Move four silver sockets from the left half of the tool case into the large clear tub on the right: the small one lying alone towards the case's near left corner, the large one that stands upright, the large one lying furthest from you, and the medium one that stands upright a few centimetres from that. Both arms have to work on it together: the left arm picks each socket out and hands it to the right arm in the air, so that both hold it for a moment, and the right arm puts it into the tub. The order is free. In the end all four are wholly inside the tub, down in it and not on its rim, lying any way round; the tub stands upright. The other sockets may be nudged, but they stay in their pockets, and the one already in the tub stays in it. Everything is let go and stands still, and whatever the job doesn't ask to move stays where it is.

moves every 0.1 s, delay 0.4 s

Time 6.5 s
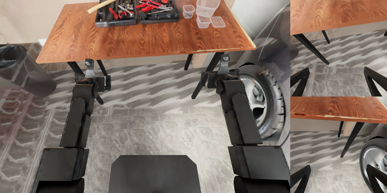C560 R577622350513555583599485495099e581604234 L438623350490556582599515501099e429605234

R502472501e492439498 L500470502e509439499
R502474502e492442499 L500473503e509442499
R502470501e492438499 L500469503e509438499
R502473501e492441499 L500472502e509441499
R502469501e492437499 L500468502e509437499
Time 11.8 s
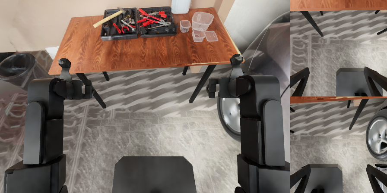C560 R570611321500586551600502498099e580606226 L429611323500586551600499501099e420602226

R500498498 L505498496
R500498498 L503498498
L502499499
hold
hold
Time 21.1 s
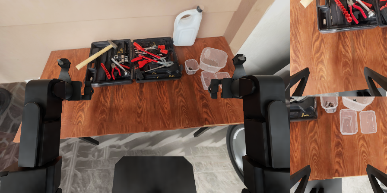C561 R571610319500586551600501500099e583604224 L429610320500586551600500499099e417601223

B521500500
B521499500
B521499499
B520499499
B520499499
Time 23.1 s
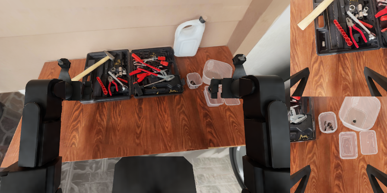C562 R572609320500586551600501500099e584604225 L430610321500586551600500499099e418600224

B521499500
B521499500
B521499499
B521499499
B521499499
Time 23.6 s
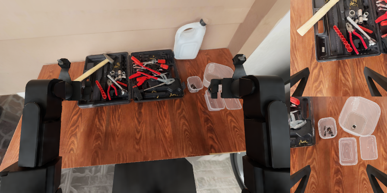C560 R572611320500586551600501500099e584605226 L430611321500586551600500499099e418602225

B521499499
B521499499
B521500499
B521500499
B521500499
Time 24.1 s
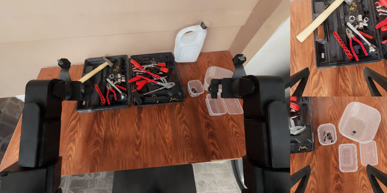C560 R572610318500586551600501500099e584605223 L431610319500586551600500499099e419601223

B521499500
B520499500
B520499499
B520499499
B521499499
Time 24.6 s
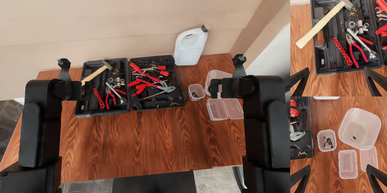C560 R571611320500586551600501498099e581606225 L429611323501586551600500498099e416602226

B521499499
B516499499
B511499500
B506499500
hold
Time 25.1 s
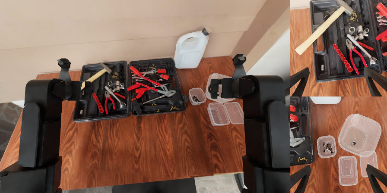C561 R571613319500586551600501499099e582608224 L430614322501586551600500498099e416604225

hold
hold
hold
L499501499499503501500
L498503498498507502500
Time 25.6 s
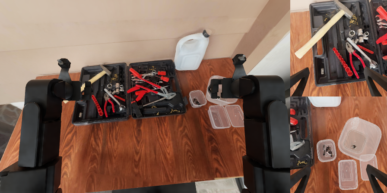C561 R570611318500586551600501499099e581605223 L429611320501586551600500498099e414601224

L493507496495514505491
L490514493491520507491e449469503
L486518492490522509487e441461506
L482519491489524512492
L487519492489523509488
L489518494490523508493e464463518
L486514497491523509488e464459523
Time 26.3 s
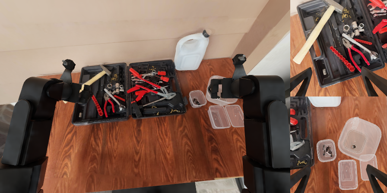C561 R570611318500586551600501499099e581605223 L428613319508589544596505474088e403594225

L480513496491523512492
L487514497491523509488
L491516496491523507492e485473526
L487514497491522508488e486472528
L479512496491523511492
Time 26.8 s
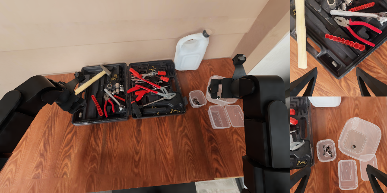C561 R570611318500586551600501499099e581605223 L422622314507597525573512432068e383576232

L486513498491522509488
L490515498491522508492
L491517500494517506492e502492523
L494519501495512504500e504496519
L494521498496507503500
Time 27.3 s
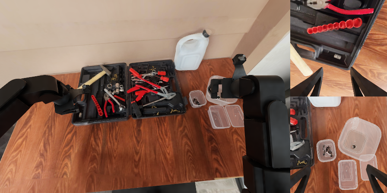C561 R570611318500586551600501499099e581605223 L418629310500600507533507406047e377565244

L496521502
L502517502
L503512500
L502507500
L502504499
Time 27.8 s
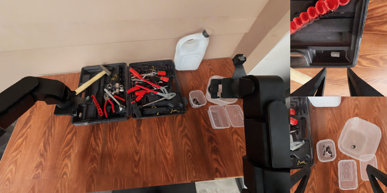C561 R570611318500586551600501499099e581605223 L413637309491600500509501400037e378563251

L503503499
L503503499
L503503499
L503503499
L502502499
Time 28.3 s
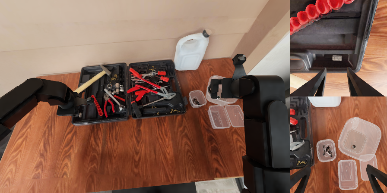C561 R570611318500586551600501499099e581605223 L413640309492600500509501400037e379564252

L501501499
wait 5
L501503499
L501506499
L502508499
L501508498
L500507499
L500507498
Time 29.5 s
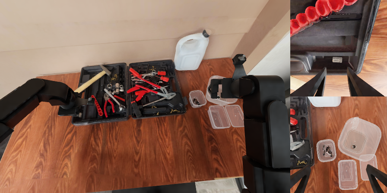C561 R570611318500586551600501499099e581605223 L413642310492600500509501400037e380565252

L500507499
L500508498
L500507498
L499506498
L499505499
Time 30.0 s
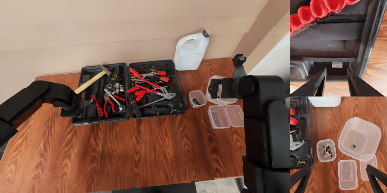C561 R570611318500586551600501499099e581605223 L414645310492600500509501400037e381567253

L500505499
L500505499
L501505499
L500503499
hold
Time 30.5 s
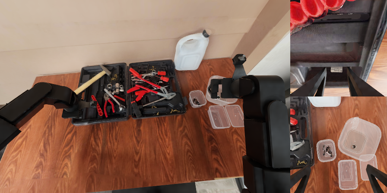C561 R570611318500586551600501499099e581605223 L413648309492600500509500400037e382568253

hold
hold
L500500499500500500463
L500500499500500500463
L500500499500500500478
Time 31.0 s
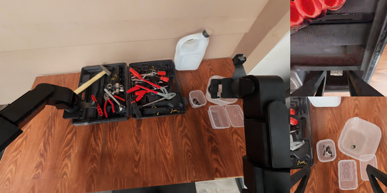C561 R570611318500586551600501499099e581605223 L413650309492600499509500400037e382569253

L500500499500500500480
L500500499500500500480
L500499499500500500480
hold
hold
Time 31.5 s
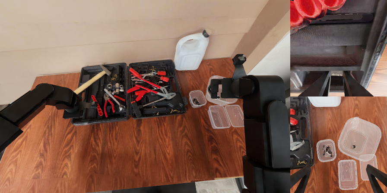C561 R570611318500586551600501499099e581605223 L413650309492600499509500400021e382569253

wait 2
R496500501500500503500 L500497499
R493501501499499506500 L500494499
R484502502496497513492 L500488499
R479502505495496518492e510496511 L502482501
R479501509495496520488e514494514 L501469504
R480502508494494518493 L499460506
R479504508494495520490 L511457512504501494490
R476504508494495522494e508495513 L525459516505501487490
R476504508493496522489e511494512 L541467522506502480490
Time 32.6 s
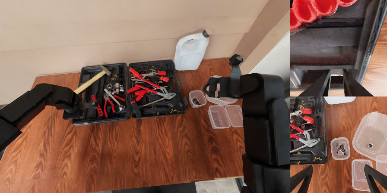C561 R562611318478586546597523504090e582605225 L415647307492600497510497401021e382568253

R479506506493494518493 L549472525507502475490
R479504508494495519489 L553477524506501474490
R476504508493495521493e503497513 L556479523505501473490
R473503509493496523489e504496515 L553480523504500474490
R475507507493494519493 L549480523504499474490
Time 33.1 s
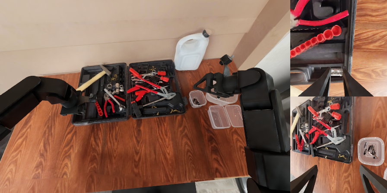C561 R549612320442574533581558511073e586603230 L426635308513599497508496400021e380565252

R479507507493494519490 L550480523504500474490
R475505508492495521493e496498517 L549482522503500474490
R470504509492495523489e495498519 L550482520502500474490
R472508505492493520493 L549482521503499474490e527517514
R475507507492495521490 L549482521503499474490e527514516
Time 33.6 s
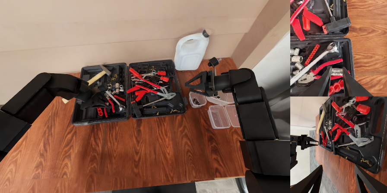C561 R538613322416550520553584511055e586602236 L455628313558581499503496400021e388574255

R469505507492495523493e485499522 L547481520502500475490
R469503508493496518493e490497522 L551480521503500474490
R472509504495495509500 L552479522503500473490
R476503504497498506500 L544479522502500477490e526500527
R472500502498499503500e497497511 L538481521502500480490e522494529
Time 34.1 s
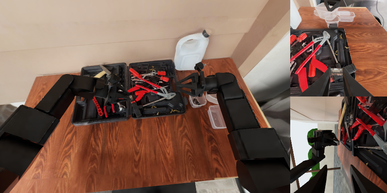C561 R526613325401513507514599506038e582602243 L481622318589546499500497400021e402585260

R477497501e506494511 L525489512502501488490
R488499499 L517494510500500493490
R500498503 L507492508501500496490
R501498503e506496505 L501493509
R500498502e505496504 L499491509
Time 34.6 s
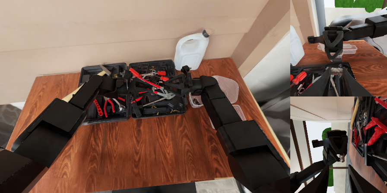C561 R513615326400499503499600500034e579602249 L504616324600505498498500400021e416590268

R501499502 L499491509
R501498503 L499491509
R501498503 L499491509
R501499502 L499493507
L499496503
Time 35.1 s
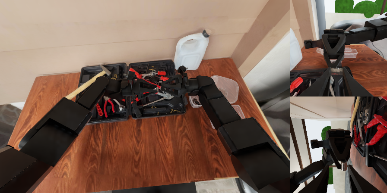C561 R511615326400500501500600500034e581601251 L507616324600500498498498400021e420591269

hold
hold
hold
hold
R498500499
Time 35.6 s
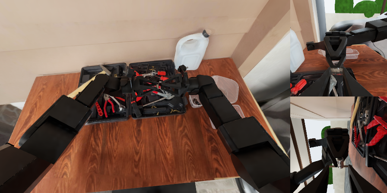C561 R512614327400500501500600501034e581600251 L507614326600500498498500400021e420590271

R495500498
R493501497
R491501497e508495505
R490501497e509494506
R493502496
R495500500
R492499499
R493498499e502497504
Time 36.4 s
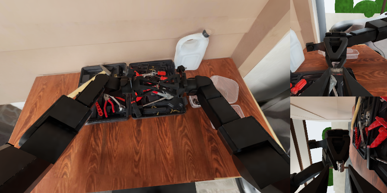C561 R509615326400499502499600501034e582600252 L507614326600500498498500400021e420590271

R494498499e502497504
R498498499
hold
hold
hold
